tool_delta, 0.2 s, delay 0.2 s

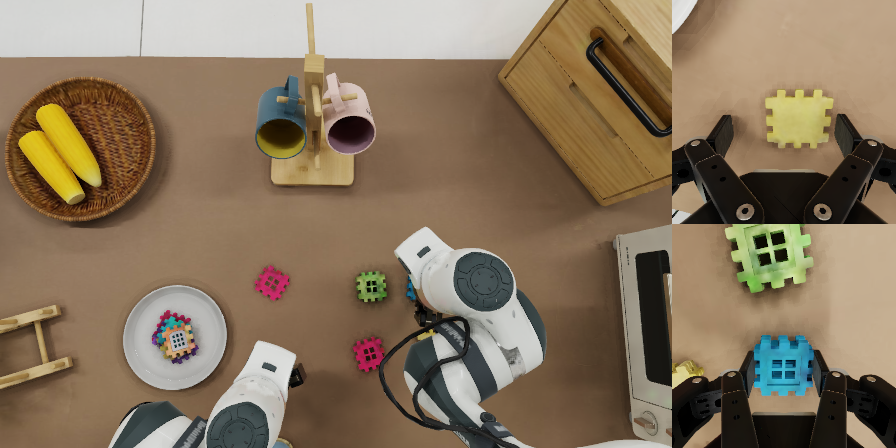R 163 888 14, -3 100 0, 11 1 99, 52. L -121 896 -162, -4 100 -1, 92 4 40, 87. Camera 911, 1 99 15, 100 -1 0

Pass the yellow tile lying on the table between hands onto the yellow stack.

R499499499500500500490 L502512496498501500501
